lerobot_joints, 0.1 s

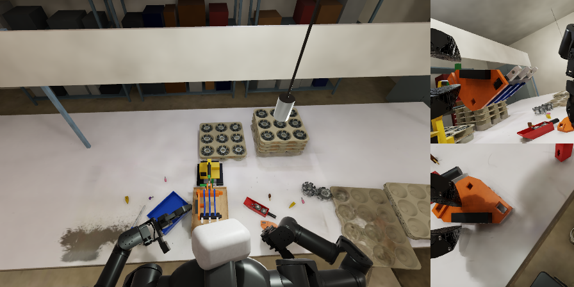R joints -14 -68 39 -133 85 -66 64, 308 -297 26, 41 -15 -90, -50 79 -35, 30. L joints 15 47 2 -110 -71 -42 30, 382 124 247, 45 -88 15, 32 0 -95, 36. Camera -57 16 1258, 64 -3 -77, -5 -100 0
{"right_j1.pos": -14.2, "right_j2.pos": -67.5, "right_j3.pos": 38.7, "right_j4.pos": -132.6, "right_j5.pos": 85.3, "right_j6.pos": -65.7, "right_j7.pos": 64.0, "right_grip.pos": 33, "left_j1.pos": 15.1, "left_j2.pos": 46.8, "left_j3.pos": 2.0, "left_j4.pos": -110.3, "left_j5.pos": -71.2, "left_j6.pos": -42.2, "left_j7.pos": 29.7, "left_grip.pos": 38}

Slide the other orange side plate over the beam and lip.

{"right_j1.pos": -14.4, "right_j2.pos": -67.2, "right_j3.pos": 38.8, "right_j4.pos": -132.3, "right_j5.pos": 84.7, "right_j6.pos": -66.1, "right_j7.pos": 64.4, "right_grip.pos": 0, "left_j1.pos": 15.1, "left_j2.pos": 46.8, "left_j3.pos": 2.0, "left_j4.pos": -110.3, "left_j5.pos": -71.2, "left_j6.pos": -42.2, "left_j7.pos": 29.7, "left_grip.pos": 39}
